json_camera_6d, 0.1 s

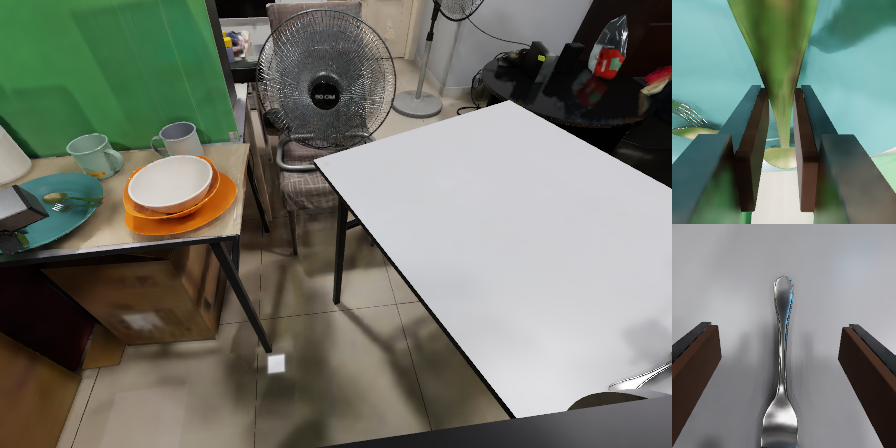R 534 152 429, -72 64 29, -36 -69 62, 49. L -631 15 633, -44 16 89, -74 49 -45, 10. Base. Head -7 48. Camera 521, 0 -67 -74
{"right": {"position": [0.534, 0.152, 0.429], "rotation": [-0.595, -0.344, -0.726, -0.363, -0.691, 0.625], "gripper": 0.049}, "left": {"position": [-0.631, 0.015, 0.633], "rotation": [0.510, 0.855, 0.096, -0.742, 0.493, -0.455], "gripper": 0.010}, "base": [0.000, 0.000, 0.000], "head": [-0.119, 0.836]}

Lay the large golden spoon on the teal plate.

{"right": {"position": [0.534, 0.152, 0.429], "rotation": [-0.596, -0.345, -0.725, -0.363, -0.690, 0.626], "gripper": 0.050}, "left": {"position": [-0.632, 0.017, 0.634], "rotation": [0.510, 0.855, 0.097, -0.742, 0.494, -0.453], "gripper": 0.023}, "base": [0.000, 0.000, -0.001], "head": [-0.120, 0.834]}
